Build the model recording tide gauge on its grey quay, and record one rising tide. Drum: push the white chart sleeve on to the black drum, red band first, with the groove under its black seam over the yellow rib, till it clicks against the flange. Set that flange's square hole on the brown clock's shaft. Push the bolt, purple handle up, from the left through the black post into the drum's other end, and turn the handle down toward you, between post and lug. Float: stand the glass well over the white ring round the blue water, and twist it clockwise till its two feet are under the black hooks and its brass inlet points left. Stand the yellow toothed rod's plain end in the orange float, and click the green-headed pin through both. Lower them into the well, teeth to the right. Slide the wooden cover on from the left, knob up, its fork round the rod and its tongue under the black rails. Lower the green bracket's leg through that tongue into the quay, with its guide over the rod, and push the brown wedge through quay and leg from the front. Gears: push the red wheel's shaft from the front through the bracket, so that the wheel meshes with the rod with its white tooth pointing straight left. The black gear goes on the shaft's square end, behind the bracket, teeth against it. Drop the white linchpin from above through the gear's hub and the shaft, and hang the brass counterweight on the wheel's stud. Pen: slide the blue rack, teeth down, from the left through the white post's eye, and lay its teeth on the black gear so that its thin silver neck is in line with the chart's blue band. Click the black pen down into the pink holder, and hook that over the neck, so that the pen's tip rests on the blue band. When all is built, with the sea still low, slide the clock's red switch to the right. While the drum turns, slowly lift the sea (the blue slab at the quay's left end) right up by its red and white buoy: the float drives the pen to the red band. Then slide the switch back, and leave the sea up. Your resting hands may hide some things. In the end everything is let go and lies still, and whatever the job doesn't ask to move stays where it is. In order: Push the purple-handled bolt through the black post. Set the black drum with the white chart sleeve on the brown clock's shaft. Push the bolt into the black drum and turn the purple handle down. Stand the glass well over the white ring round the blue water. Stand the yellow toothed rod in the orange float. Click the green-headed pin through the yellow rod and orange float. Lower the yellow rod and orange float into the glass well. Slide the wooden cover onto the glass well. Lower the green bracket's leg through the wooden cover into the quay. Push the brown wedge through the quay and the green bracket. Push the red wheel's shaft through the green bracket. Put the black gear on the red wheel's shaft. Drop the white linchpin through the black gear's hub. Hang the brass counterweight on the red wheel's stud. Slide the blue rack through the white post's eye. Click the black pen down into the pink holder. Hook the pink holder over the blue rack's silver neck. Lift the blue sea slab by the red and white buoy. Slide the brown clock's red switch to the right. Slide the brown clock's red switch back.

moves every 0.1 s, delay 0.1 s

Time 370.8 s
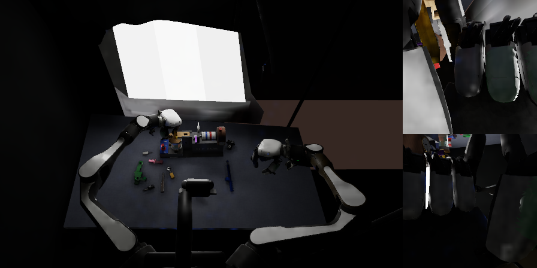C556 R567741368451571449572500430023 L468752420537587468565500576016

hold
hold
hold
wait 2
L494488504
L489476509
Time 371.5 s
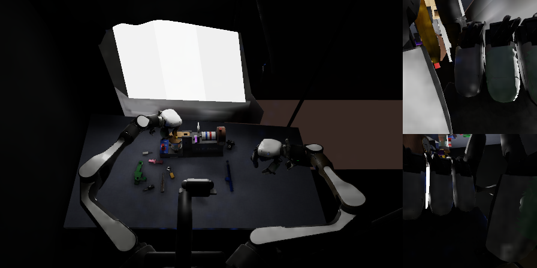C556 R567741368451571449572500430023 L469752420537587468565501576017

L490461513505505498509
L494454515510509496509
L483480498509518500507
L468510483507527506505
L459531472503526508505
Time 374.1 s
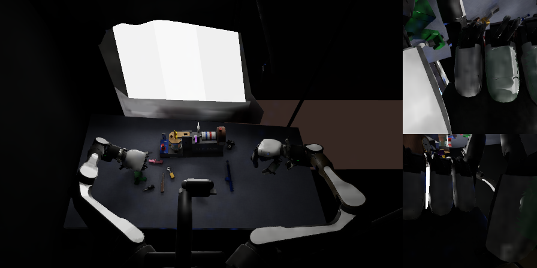C556 R567741368451571449572500430023 L426780390498596474600500491022

L500508498
L499507498
L500507498499501500493
L500507498499501501493
L500506498500501501486
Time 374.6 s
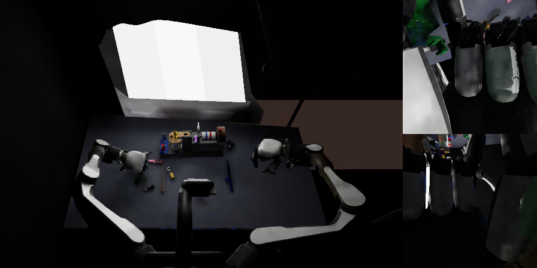C556 R567741368451571449572500430023 L426782390499597474600499492020

L501504499500500500489
L502504498499500500494
L502504498499500501494
L502504499500501501494
L502504499
L502504498
L502503499
L502503499
L502503498
L502503498
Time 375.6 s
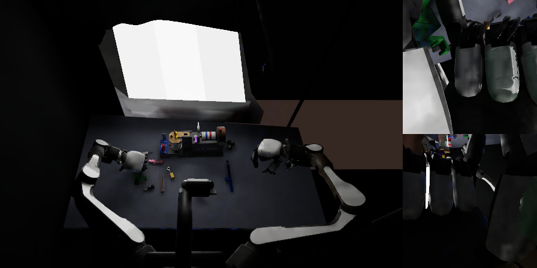C556 R567741368451571449572500430023 L425782390499597474600499491016

L501503499
L501503499
R494493499497507502496 L499491496499500500490
R488487499494514505500 L496479493499499500490
R481481497490522508500 L497478470499497495490
R477479495486528510500 L497480450499494491490
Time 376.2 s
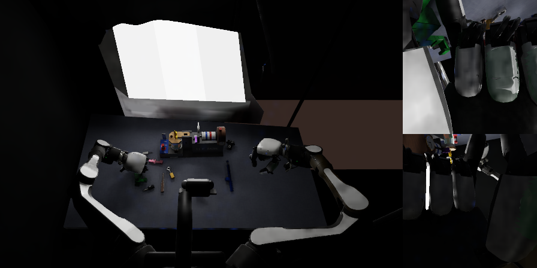C556 R564738368441564451562497421023 L427781387500596474600498491016

R474482495483531510500 L512479444498486486490
R473486495481532511500 L534478449499481481490
R473493497482531510500 L553476468500474477490
R472498497480531511500 L559478480500470477490
R470503499480531512500 L561481494500466478490
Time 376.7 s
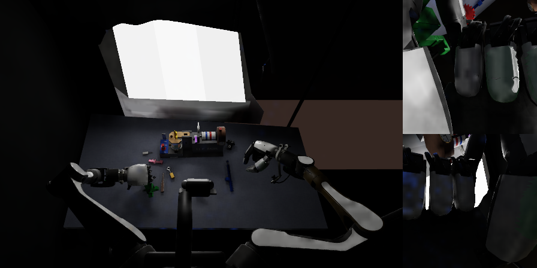C556 R550731367409534477514475404023 L444773369537592484592466520016

R469507499481531512500 L562482500498464478490
R468513499481532513500 L561481507494463480490
R468517499481532513500 L563479511492463479490
R465525496484529512500 L568470515491470479490
R459528493484529514500 L573461517491476479490
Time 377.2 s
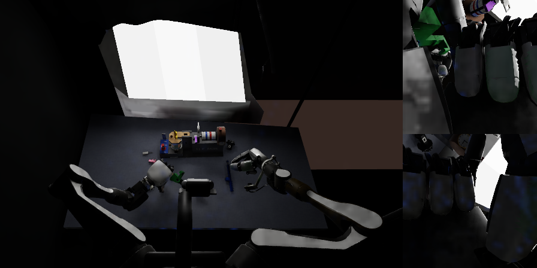C556 R536734370405507529472442424023 L470766374562577515549447570016

R453530488486522513500 L562455521496484483490
R448528485487517514500 L551454521499491484490
R450519494492508508500 L528470514500496490490
R455510505496501503500 L509485508501498496490
R470501506499499503500 L497495506
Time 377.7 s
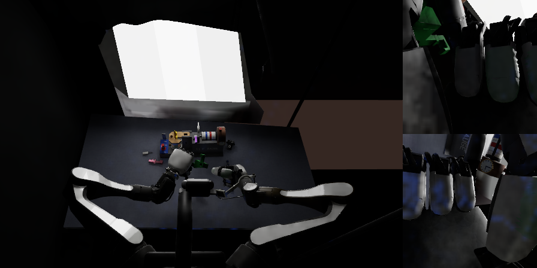C556 R517744368420498559464423448023 L493752380573565522523446581016

R488500504 L495497505
R498501501 L495496506501497499490
L494496506501497499490
L495496505
L497498503
